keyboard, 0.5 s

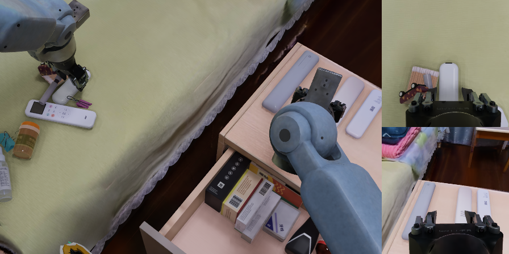R 268 820 544, 34 67 66, 89 -1 -45, 54. L -284 950 671, -7 98 20, 82 17 -55, 49. Camera 958, 0 87 50, 100 0 0

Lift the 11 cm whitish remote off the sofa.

R> a11 r10 s1 q2 L> f2 w1 x1
